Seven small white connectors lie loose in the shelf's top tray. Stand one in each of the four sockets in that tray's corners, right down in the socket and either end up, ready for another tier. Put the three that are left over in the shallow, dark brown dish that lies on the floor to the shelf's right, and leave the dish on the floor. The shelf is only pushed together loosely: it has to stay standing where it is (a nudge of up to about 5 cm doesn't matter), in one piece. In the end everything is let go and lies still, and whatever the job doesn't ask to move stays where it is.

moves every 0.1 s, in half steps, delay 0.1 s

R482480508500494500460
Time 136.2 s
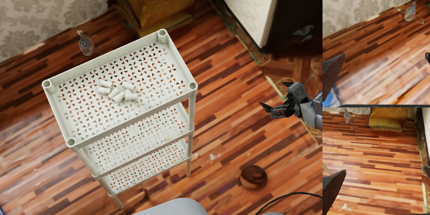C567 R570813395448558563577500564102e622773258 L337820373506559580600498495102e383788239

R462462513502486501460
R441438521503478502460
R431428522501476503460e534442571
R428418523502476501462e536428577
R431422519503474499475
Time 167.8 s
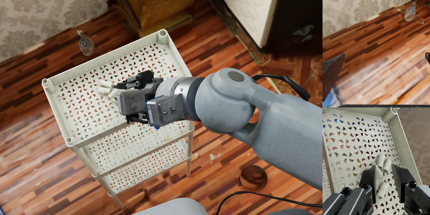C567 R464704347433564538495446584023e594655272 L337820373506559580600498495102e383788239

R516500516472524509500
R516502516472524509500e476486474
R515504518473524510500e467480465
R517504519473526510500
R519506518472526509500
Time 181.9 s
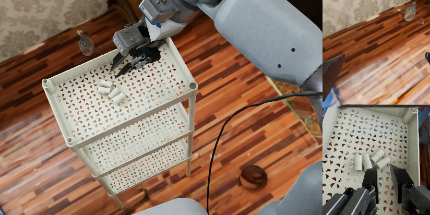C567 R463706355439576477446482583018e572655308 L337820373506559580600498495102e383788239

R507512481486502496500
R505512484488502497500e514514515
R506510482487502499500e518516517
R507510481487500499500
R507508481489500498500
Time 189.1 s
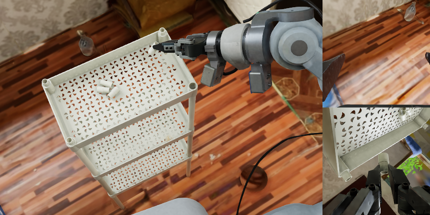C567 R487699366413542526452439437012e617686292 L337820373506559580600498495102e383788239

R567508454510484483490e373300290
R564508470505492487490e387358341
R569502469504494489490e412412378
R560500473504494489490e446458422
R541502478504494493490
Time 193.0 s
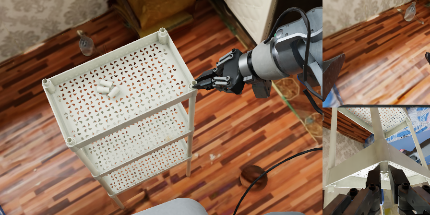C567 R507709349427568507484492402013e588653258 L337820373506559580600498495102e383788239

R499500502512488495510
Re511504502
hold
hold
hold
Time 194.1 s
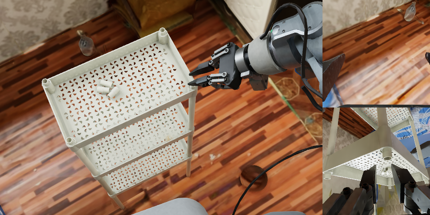C567 R503704353424564511481494402019e588653260 L337820373506559580600498495102e383788239

R451484543487526522500e507500523
R450486542486524524500
R450490542486524524500
R451492540484526523500
R452492539482526522500
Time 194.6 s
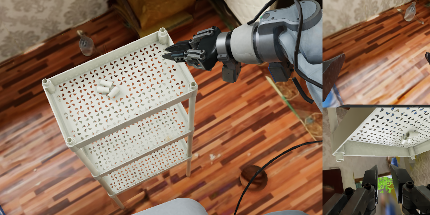C567 R489698365415547524462475411019e586651265 L337820373506559580600498495102e383788239

R453492537482526519500
R453494537482526519500
R453496533482524519500
R457498530480524518500
R460504525478524517500
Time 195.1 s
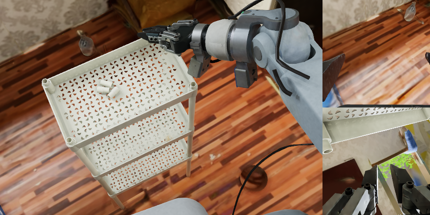C567 R477694375414535538449452429019e579648267 L337820373506559580600498495102e383788239

R461508519478526517500e484494507
R466516510476526516500e497498505
R467518501476522516500
R469522501476522514500
R473522498476524514500
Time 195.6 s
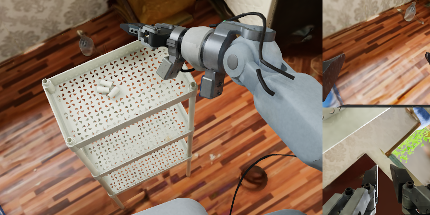C567 R468695378420530551445430455019e574646267 L337820373506559580600498495102e383788239

R475520495474524513500e509502505
R478518490472522512500e523506511
R478510487471520513500
R480512486472522512500
R485508486472522509500e509502505
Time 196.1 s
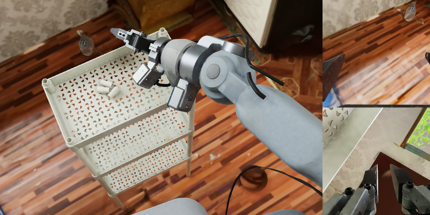C567 R462698377428536560448415488019e572646267 L337820373506559580600498495102e383788239

R486506485472520509500e519506516
R484496484471520511500
R485498482469520509500
R487494483472520509500e507502516
R490494485472518509500e514504524
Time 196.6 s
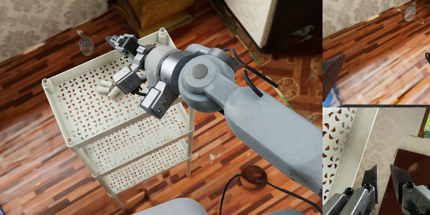C567 R460700373438548562456413523019e572646268 L337820373506559580600498495102e383788239

R489496480469516509500
R491496481467518508500
R492496482467520508500
R493496484468518507500e503502530
R492500482468518507500e508504537
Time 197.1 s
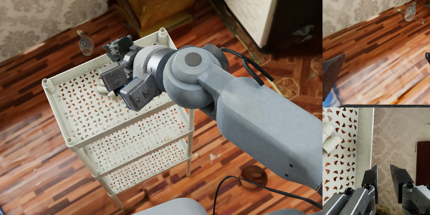C567 R458700368444562554468423555019e572646271 L337820373506559580600498495102e383788239

R490500478466518510500
R492504479467516508500
R494506483468516507500
R494510483466516506500
R494510483465516507500e492500525
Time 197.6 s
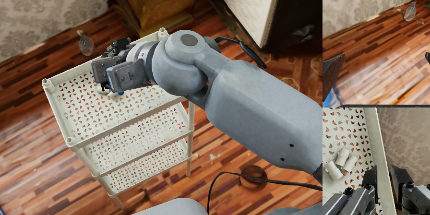C567 R457703363447574541484444581019e571646277 L337820373506559580600498495102e383788239

R494510483465518507500e491500523
R495512481465518507500
R494512483466516506500
R495514481466516506500
R497506494481510505500e475492487
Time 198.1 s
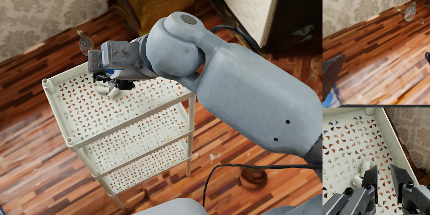C567 R456706357447581524501472596019e568645281 L337820373506559580600498495102e383788239

R499506495484508504500e471490483
R501508491479512504500
R501508494479512504500
R499506497487506502500
R498504496487506502500e478494490
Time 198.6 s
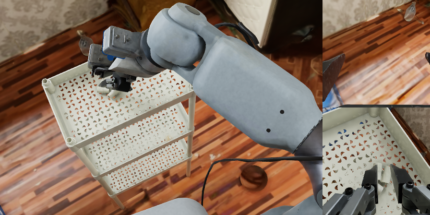C567 R455708355446583515508487599019e564644281 L337820373506559580600498495102e383788239

R496506491482510503500e473494486
R500506493483510501500
R500504496486508504500
R500502500492504502500
Re491498495
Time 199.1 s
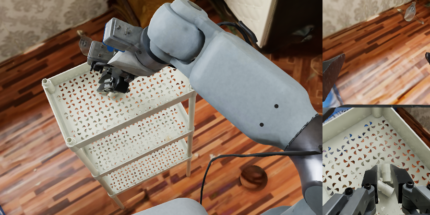C567 R455710353444583508514500599019e561644280 L337820373506559580600498495102e383788239

Re491498492
hold
hold
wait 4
R497506501
R497512501
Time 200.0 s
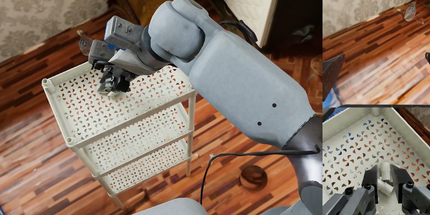C567 R455710353444583508515501599019e560643280 L337820373506559580600498495102e383788239

R497516501
R498520499
R497520501e490498494
R500518500e490498494
R500520500
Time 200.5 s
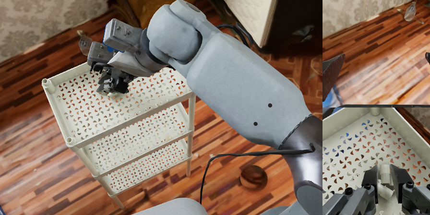C567 R454713354444583508515501599019e558643280 L337820373506559580600498495102e383788239

R498518499
R501516498
R501514498
R500510500
R500508500501502498488
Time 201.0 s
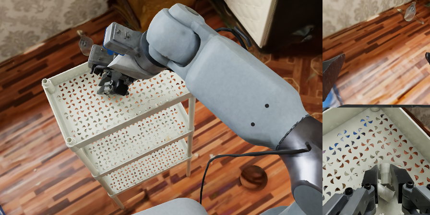C567 R454715354444583508515501599019e558643280 L337820373506559580600498495102e383788239

R501508498501502498488
R502506497500500500492e507502504
R501506498498500499495e508502507
R501506498498500499495
R501504498500500500495
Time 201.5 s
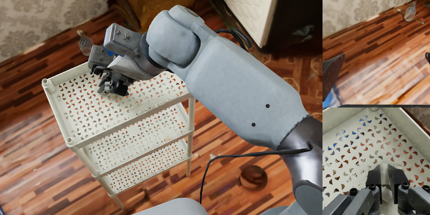C567 R453715354444582509516500599012e558643280 L337820373506559580600498495102e383788239

R501504498
R501504498
R501504498
R503504499
R500500500
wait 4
R500498500
hold
hold
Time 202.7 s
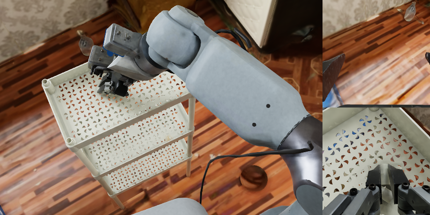C567 R453715354444582508516500599011e559643280 L337820373506559580600498495102e383788239

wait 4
R500488500
R500478500
R516466505501500505490
R534460509503498511490
R558450511503498515490
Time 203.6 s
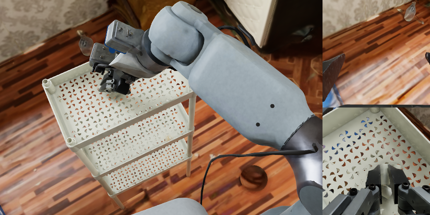C567 R457710354442581508515500599012e563644279 L337820373506559580600498495102e383788239

R570446507501500517490
R577438508502500520490e568516463
R579438507502498520490e560516461
R584440510502500520490
R583438509504500521490
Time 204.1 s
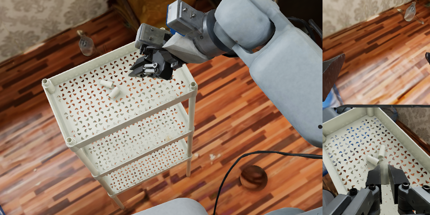C567 R477696356430571508513502599012e580649273 L337820373506559580600498495102e383788239

R581436508504500521490
R581434508504500521490e553528473
R583436509506500522490e551530477
R586438511506500522490
R552460507504500514490
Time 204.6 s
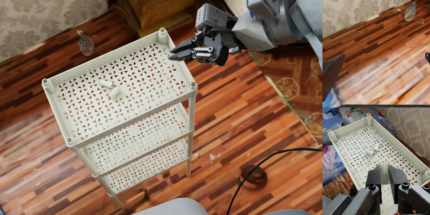C567 R499682357419558509512502599012e594655269 L337820373506559580600498495102e383788239

R516482505
R501494498
R500494500
R500494500
R500496500
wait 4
R507506511500502500490e504504505
R529526541498508499490e516512516
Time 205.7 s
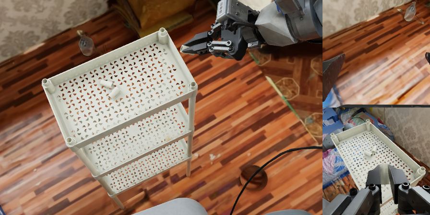C567 R501680359418556510512501599012e599659270 L337820373506559580600498495102e383788239

R560558579498518499490e533524531
R591598617495526497490e547540546
R616640634492530493490e558554560
R638684644491534492490e563572567
R653728639488536488490e568588570
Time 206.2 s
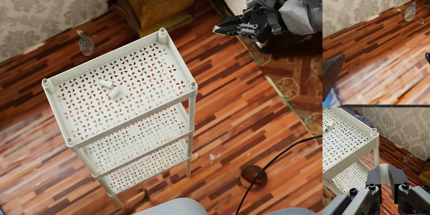C567 R527708389425560528535501594012e610670280 L337820373506559580600498495102e383788239

R660778618484536484490e568606570
R592674557489520491490e537566540
R587694533487518487490e534576536
R621782532486522476490e546614544
R583724505483516485490e532588533
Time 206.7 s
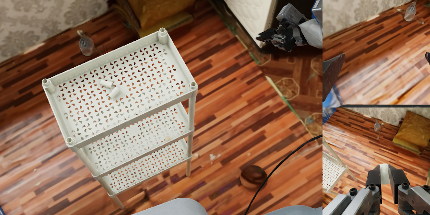C567 R561771409444574537557502582012e622692292 L337820373506559580600498495102e383788239

R565720476486512485490e526588522
R585788458487510474490e529624522
R550732439480506486490e520596517
R533706424485504486490e513592505
R539752402491500476490e511622497
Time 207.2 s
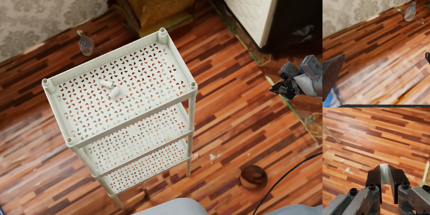C567 R576825402460585535563498577012e629720298 L337820373506559580600498495102e383788239

R511700395484498488490e506592497
R494662396487496490490e501584491
R495688383493492484490e495606481
R465722319484488488490e491622472
R460670344492488490490e488598470
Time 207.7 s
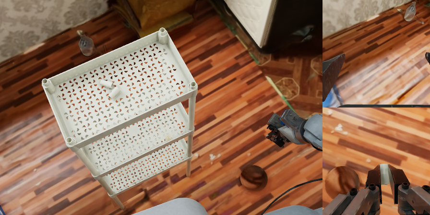C567 R575882367471593522558499581012e629745295 L337820373506559580600498495102e383788239

R459622376494490494490e487576471
R466586401495492497490e488556477
R481548442e492530486
R494518478e499510495
R501504494
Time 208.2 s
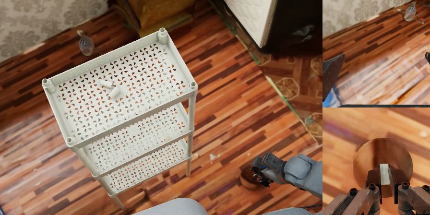C567 R567901348472594518554500584012e627760290 L337820373506559580600498495102e383788239

hold
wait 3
R492512505
R486524512
R489518507
R494516506
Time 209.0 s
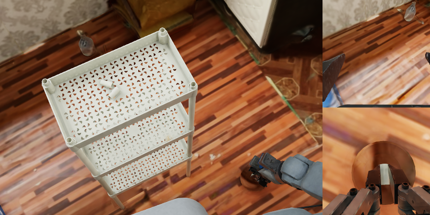C567 R565904349472594518554500584012e625764290 L337820373506559580600498495102e383788239

R492518509
R488518509
R497512505
R502512501
R501514498
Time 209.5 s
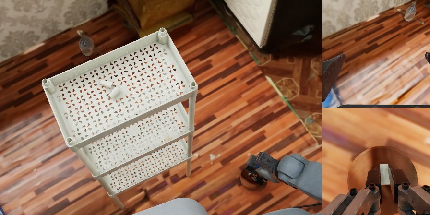C567 R564907351473594518554499584012e623768290 L337820373506559580600498495102e383788239

R498516499
R500516500
R500508500
R500506500500498500514
R497506501500498500510
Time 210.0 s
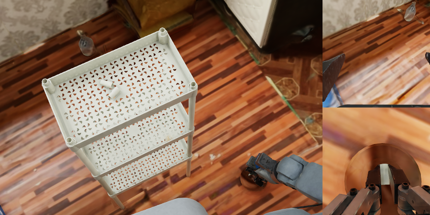C567 R564910350472594518553499585013e622770289 L337820373506559580600498495102e383788239

R498506499500500500507
hold
hold
hold
R500484500
R500464500
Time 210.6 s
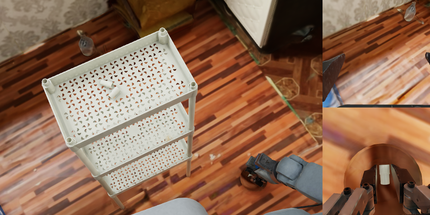C567 R564910350472594518553499585021e623769290 L337820373506559580600498495102e383788239

R494446515500502504516
R484440528500502507516
R480422542501504510511
R475404550500504512500
R475396555502504513500
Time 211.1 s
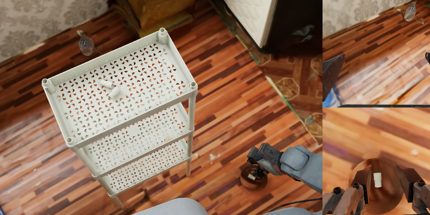C567 R562893358467593519556503583036e626758292 L337820373506559580600498495102e383788239

R470394554502504513500
R472394551503504511500
R472392551503504511500
R473392547503502511500
R471392545503502511500
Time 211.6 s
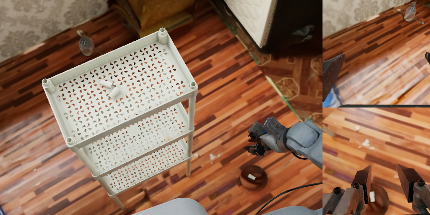C567 R557866371459588522560508580036e629743296 L337820373506559580600498495102e383788239

R470390543503504511500
R470390543504504509500
R472390539505502508500
R469388537504500509500
R468388535504500509500
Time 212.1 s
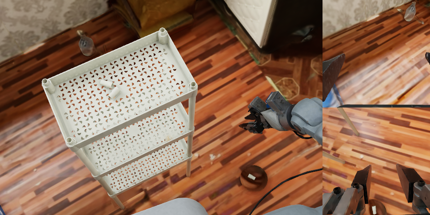C567 R550838382452584526562511578036e630726298 L337820373506559580600498495102e383788239

R469388533505502508500
R469388528506502506500
R466388526505500508500
R464388525506500506500
R465386524506500506500
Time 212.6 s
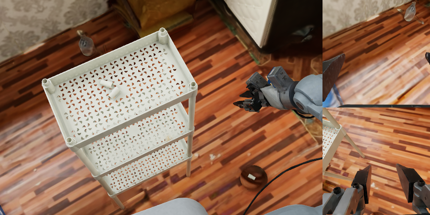C567 R543809390448580531563512577036e628712297 L337820373506559580600498495102e383788239

R463386520506500506500e488440493
R462386517506500506500e482432494
R462388513508498502500
R461392507508498502500
R459386506507500504500e474428485
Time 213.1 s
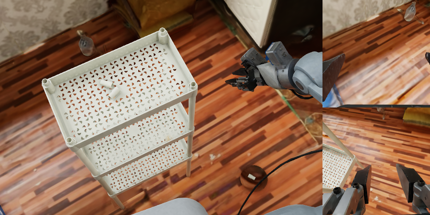C567 R534780395445576535563510577036e625698294 L337820373506559580600498495102e383788239

R459386503507500504500e465414484
R460390502509500501500
R456394495508500502500
R456390492510498503500e463428469
R458390489510498503500e452416463
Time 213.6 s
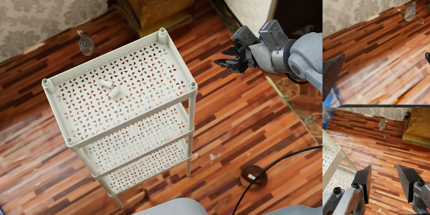C567 R524751395442571541563508577036e618683289 L337820373506559580600498495102e383788239

R460392486511500502500
R458392485511500502500
R457392479511500502500e455440450
R458390477511500504500e444434441
R460394474512500503500
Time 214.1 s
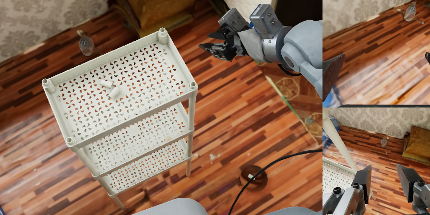C567 R513723391440565547563502577036e607667278 L337820373506559580600498495102e383788239

R458396468511500504500
R453406461510498503500e449458440
R452420460509496501500e435452436
R452450460505498499500
R450470459503496499500
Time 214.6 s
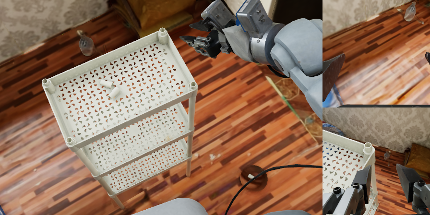C567 R501701382438560551563498578036e595656264 L337820373506559580600498495102e383788239

R446490454e445472463
R443498455499496497500e434468459
R445508456496494495500
R443512455496494495500
R441516454496494495500e452482479
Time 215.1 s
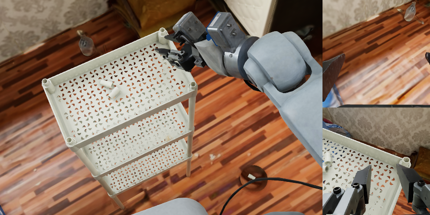C567 R487699371437561548559498580036e583651257 L337820373506559580600498495102e383788239

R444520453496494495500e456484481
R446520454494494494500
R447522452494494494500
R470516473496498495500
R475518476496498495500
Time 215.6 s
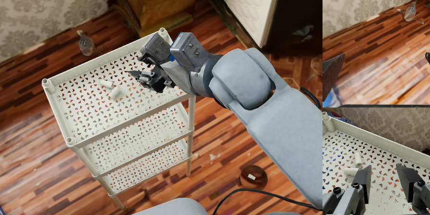C567 R474703361438565543556499583036e575648254 L337820373506559580600498495102e383788239

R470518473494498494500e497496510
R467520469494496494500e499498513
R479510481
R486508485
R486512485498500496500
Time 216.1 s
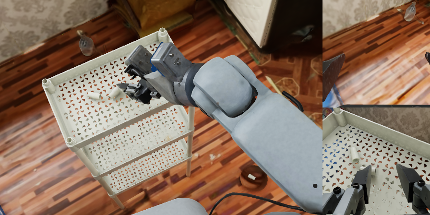C567 R468706356439568540555500584036e573647255 L337820373506559580600498495102e383788239

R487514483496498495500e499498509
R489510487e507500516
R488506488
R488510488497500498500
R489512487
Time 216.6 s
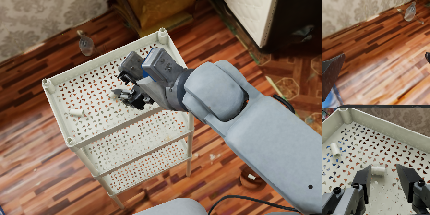C567 R465708353440570538554500584036e573647256 L337820373506559580600498495102e383788239

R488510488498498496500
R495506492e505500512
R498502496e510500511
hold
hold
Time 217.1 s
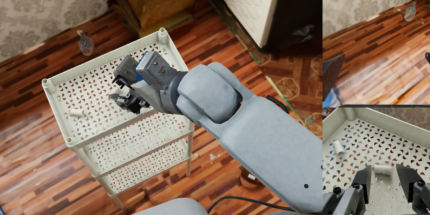C567 R464709352441572537553500585036e572646257 L337820373506559580600498495102e383788239

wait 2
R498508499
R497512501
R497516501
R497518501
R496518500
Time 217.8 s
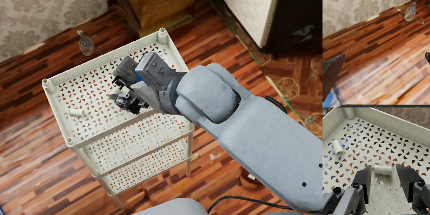C567 R463711352441571537553500585036e572646258 L337820373506559580600498495102e383788239

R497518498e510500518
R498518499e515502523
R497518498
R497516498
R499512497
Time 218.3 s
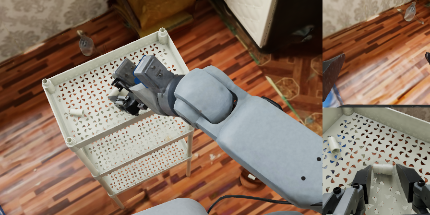C567 R463715353441572537553500585036e573646261 L337820373506559580600498495102e383788239

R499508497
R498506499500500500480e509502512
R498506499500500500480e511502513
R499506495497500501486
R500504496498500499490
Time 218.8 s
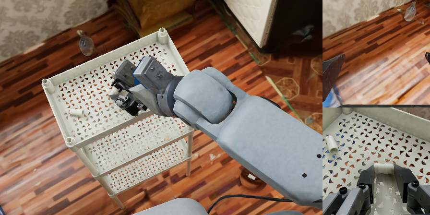C567 R462715353441571537554500584027e574646263 L337820373506559580600498495102e383788239

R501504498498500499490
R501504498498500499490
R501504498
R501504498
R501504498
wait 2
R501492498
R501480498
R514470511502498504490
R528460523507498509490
